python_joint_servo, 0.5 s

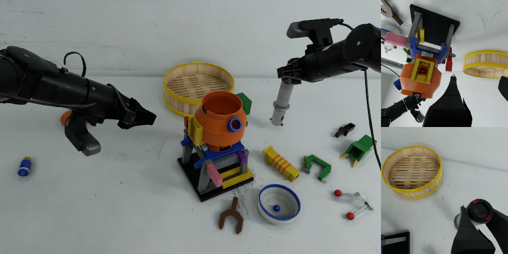R joints 3 117 -98 17 29 -22, 570 -223 180, 72 20 -66, 27 -96 0, 30. L joints -6 104 -76 -59 46 -105, 436 115 169, 42 -65 -64, 75 64 -16, 62. Camera 14 19 515, 74 -1 -67, 0 -100 1
right.servo_j([0.051, 2.036, -1.716, 0.298, 0.498, -0.379])
right.gripper.move(0.030)
left.servo_j([-0.098, 1.820, -1.322, -1.025, 0.800, -1.836])
left.gripper.move(0.062)

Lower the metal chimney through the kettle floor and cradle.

right.servo_j([0.048, 2.016, -1.722, 0.307, 0.495, -0.387])
right.gripper.move(0.018)
left.gripper.move(0.063)
